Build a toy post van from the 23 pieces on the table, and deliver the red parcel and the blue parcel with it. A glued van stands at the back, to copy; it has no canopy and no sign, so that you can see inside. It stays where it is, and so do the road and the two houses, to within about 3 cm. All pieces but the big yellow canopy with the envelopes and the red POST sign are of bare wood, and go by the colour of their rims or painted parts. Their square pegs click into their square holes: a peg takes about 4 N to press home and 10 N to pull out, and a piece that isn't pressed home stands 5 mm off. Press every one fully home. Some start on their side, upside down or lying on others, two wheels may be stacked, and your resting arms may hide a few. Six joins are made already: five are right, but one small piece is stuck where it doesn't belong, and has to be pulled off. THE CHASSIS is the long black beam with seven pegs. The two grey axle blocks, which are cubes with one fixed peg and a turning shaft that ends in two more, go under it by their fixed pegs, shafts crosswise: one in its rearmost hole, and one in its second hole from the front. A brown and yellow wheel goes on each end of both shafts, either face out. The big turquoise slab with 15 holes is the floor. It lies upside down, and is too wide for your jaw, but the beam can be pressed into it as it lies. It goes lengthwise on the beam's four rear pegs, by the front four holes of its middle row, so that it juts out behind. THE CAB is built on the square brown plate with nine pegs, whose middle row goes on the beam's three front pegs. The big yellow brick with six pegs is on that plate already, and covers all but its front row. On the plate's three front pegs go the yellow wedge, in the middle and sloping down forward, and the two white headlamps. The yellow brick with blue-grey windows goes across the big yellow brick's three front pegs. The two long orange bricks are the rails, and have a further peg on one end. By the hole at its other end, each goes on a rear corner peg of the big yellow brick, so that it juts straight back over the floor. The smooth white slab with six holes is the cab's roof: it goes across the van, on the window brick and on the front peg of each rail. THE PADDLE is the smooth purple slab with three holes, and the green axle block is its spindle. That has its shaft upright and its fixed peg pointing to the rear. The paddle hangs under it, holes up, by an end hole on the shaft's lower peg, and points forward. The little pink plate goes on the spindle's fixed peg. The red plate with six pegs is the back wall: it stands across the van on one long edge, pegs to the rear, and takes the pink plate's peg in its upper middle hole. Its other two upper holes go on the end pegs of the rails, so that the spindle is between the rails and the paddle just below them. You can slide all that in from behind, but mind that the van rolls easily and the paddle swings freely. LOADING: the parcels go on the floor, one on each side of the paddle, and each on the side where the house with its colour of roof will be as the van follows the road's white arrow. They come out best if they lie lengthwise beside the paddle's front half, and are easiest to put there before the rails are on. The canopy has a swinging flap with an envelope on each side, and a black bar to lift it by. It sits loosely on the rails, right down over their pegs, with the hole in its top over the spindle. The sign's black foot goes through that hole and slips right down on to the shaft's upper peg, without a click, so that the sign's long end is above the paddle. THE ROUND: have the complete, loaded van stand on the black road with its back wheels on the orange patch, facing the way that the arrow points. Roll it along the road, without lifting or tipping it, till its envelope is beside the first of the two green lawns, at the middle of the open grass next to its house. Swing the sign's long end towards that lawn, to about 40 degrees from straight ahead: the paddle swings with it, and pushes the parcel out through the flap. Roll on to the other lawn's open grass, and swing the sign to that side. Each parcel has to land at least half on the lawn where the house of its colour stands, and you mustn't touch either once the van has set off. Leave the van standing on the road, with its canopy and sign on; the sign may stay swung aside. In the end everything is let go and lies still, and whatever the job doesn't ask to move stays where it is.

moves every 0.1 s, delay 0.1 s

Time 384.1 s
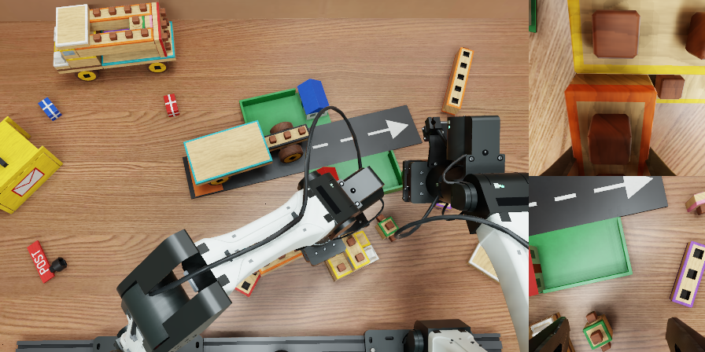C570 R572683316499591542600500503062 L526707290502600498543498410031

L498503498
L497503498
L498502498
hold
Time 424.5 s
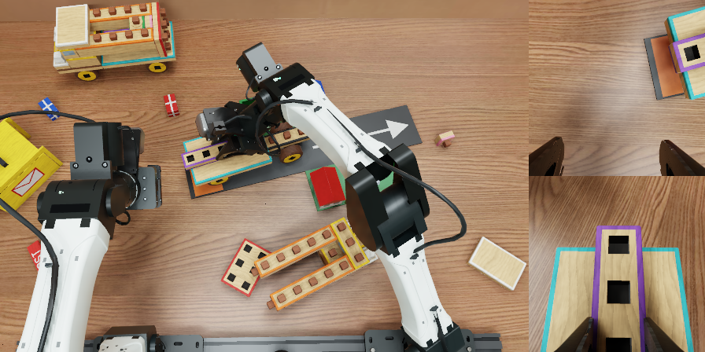C570 R480701335433571479469500595031 L448684314500591542600499502060

R501502501
R501502501
R501502501
R501502501
R501502501
R501502501
R501502501
R501502501
R501502501
R501502501
R501502501500500499532
R501502501500500499532
R501501501500500500525
R500497500
R500497500
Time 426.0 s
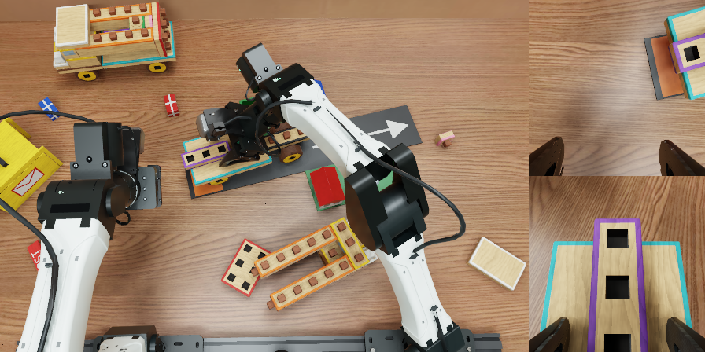C570 R480702335434572479469500595061 L448684314500591542600499502060

R500497500
R501490500 L501506516499498500500
R503483501 L502512531497496500500
R504475502 L504522552494494499488
R503468504502500502500 L505521568494492499488
R499460504504499503500 L506520578496491499494
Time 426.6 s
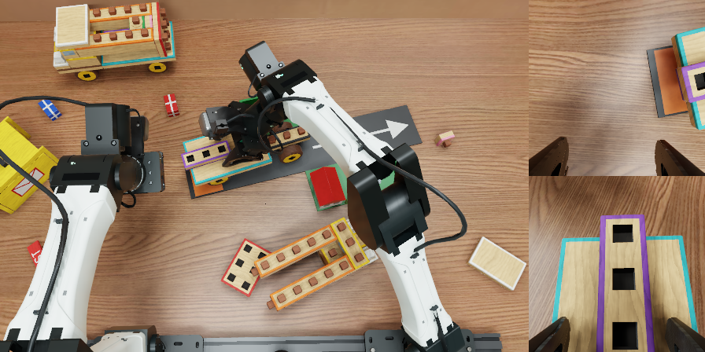C570 R482700335436573478470503595061 L449692327500593536600498506049

R498454503504499504500 L506522580496490500500
R496462504504499504500 L506523580496490500500
R496475503504499504500 L506524579495490501500
R496485502503499503500 L505525568495491501500
